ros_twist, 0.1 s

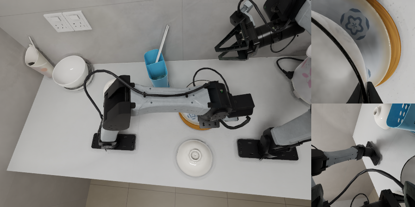R 237 -114 304, -15 93 -35, 35 -27 -89, 88. L 108 -81 95, 25 2 -97, -96 -8 -25, 6. Camera -114 -9 727, 39 18 -90, 8 -98 -16

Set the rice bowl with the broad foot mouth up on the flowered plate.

right_twist: {linear: {x: 0.000, y: 0.000, z: 0.000}, angular: {x: 0.00, y: 0.00, z: 0.00}}
right_gripper: {position: 0.088}
left_twist: {linear: {x: 0.001, y: 0.000, z: -0.021}, angular: {x: -0.02, y: -0.05, z: 0.01}}
left_gripper: {position: 0.000}
